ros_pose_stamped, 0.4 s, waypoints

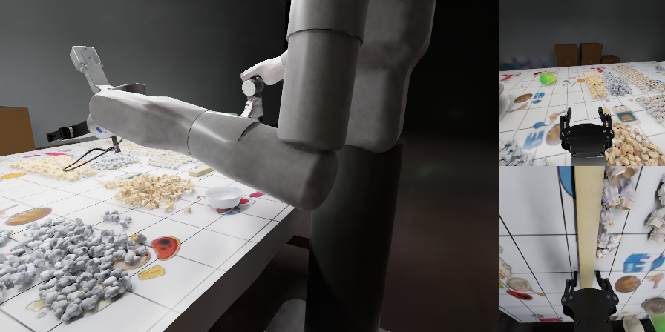R 458 -522 19, -1 -18 -98, 100 -3 0, 48. L 571 219 166, 95 -16 -25, -16 -99 2, 70. Camera -96 645 278, 44 -86 -26, -89 -46 0
right_pose: {position: {x: 0.4578, y: -0.5216, z: 0.0193}, orientation: {x: 0.713, y: 0.695, z: -0.066, w: 0.063}}
right_gripper: {position: 0.0482}
left_pose: {position: {x: 0.5712, y: 0.2186, z: 0.1655}, orientation: {x: 0.790, y: -0.057, z: 0.608, w: 0.055}}
left_gripper: {position: 0.0700}

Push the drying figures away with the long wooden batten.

right_pose: {position: {x: 0.4578, y: -0.5211, z: 0.0243}, orientation: {x: 0.713, y: 0.695, z: -0.066, w: 0.063}}
right_gripper: {position: 0.0499}
